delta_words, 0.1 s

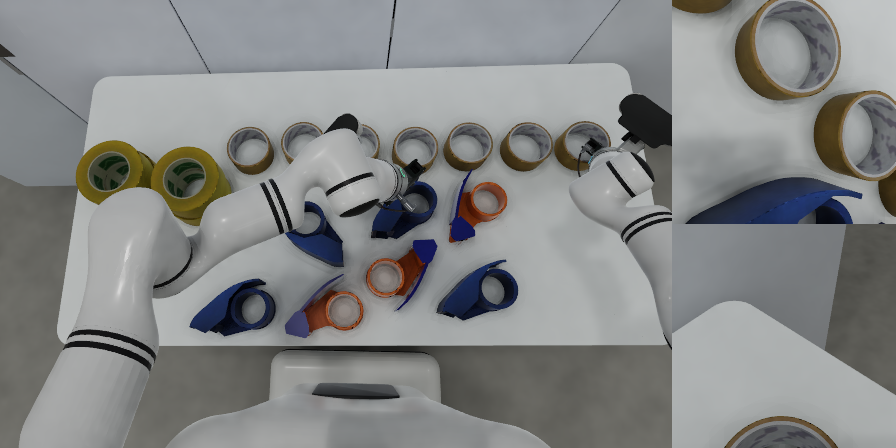R 495 794 333, 47 77 43, 69 0 -73, 7. L 98 730 257, 32 90 29, 68 -43 59, 0. Camera 849, -4 97 24, 100 4 0

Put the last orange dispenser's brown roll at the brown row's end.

R left 1 down 1 away 6 tipaway 1 ccw 1 close 7 L right 6 down 1 away 4 ccw 1
